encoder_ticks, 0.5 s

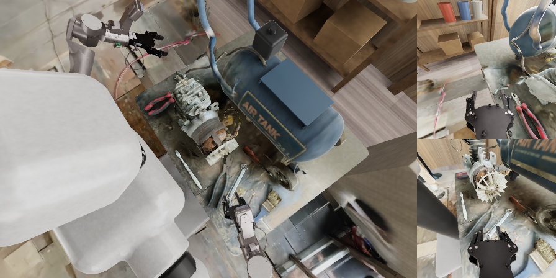R joints -53 28 24 -120 4 -3 66, 194 -199 66, 31 76 -57, 91 -41 -5, 37. L joints 23 22 -47 -113 2 35 -71, 360 428 156, 75 -35 -57, -41 -91 2, 70. Camera 128 -148 896, 17 21 -96, 77 -63 0
1450,2362,2323,686,2099,2019,2799,37,2308,2296,1514,766,2071,2445,1236,70

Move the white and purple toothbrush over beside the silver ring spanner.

1495,2482,2094,641,2008,2029,2750,36,2308,2296,1514,766,2071,2445,1236,70
